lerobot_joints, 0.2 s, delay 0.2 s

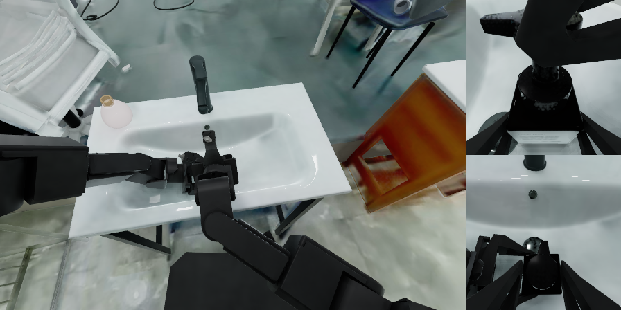R joints -9 -5 59 -89 8 -49 55, 484 75 20, 77 9 -64, 15 -99 5, 41. L joints 47 -34 -104 63 39 -23 34, 484 91 -70, 16 -93 -34, -99 -17 0, 65. Torso joints 60. Base. Camera 217 25 513, 50 1 -87, 2 -100 0
{"right_j1.pos": -8.9, "right_j2.pos": -4.7, "right_j3.pos": 58.7, "right_j4.pos": -89.0, "right_j5.pos": 8.3, "right_j6.pos": -49.3, "right_j7.pos": 54.8, "right_grip.pos": 41, "left_j1.pos": 46.6, "left_j2.pos": -34.1, "left_j3.pos": -104.5, "left_j4.pos": 63.4, "left_j5.pos": 38.7, "left_j6.pos": -22.8, "left_j7.pos": 34.3, "left_grip.pos": 65, "t1.pos": 60.0, "forward.pos": 0.0, "left.pos": 0.0, "turn_left.pos": 0.0}

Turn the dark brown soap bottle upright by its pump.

{"right_j1.pos": -8.9, "right_j2.pos": -4.4, "right_j3.pos": 58.7, "right_j4.pos": -88.6, "right_j5.pos": 8.1, "right_j6.pos": -49.2, "right_j7.pos": 54.9, "right_grip.pos": 53, "left_j1.pos": 46.6, "left_j2.pos": -33.7, "left_j3.pos": -104.2, "left_j4.pos": 63.4, "left_j5.pos": 38.6, "left_j6.pos": -23.0, "left_j7.pos": 34.5, "left_grip.pos": 76, "t1.pos": 60.0, "forward.pos": 0.0, "left.pos": 0.0, "turn_left.pos": 0.0}
